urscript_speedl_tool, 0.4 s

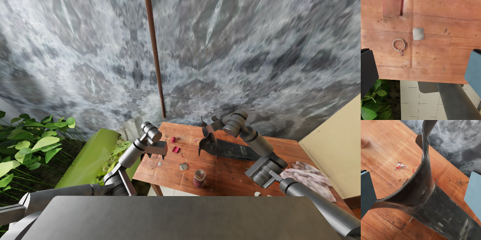R 222 474 488, -6 79 61, 89 -23 40, 82. L -155 613 349, 1 100 5, 99 0 -14, 82. Base. Camera 765, 0 65 76, 100 0 0

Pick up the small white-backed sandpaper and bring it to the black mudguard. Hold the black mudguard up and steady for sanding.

speedl(in_tool([0.000, 0.000, 0.000, 0.00, 0.00, 0.00]), a=5) # right
rq_move(0) # right
speedl(in_tool([0.000, 0.000, 0.000, 0.00, 0.00, 0.00]), a=5) # left
rq_move(0) # left
set_base([0.045, -0.022, 0.046])
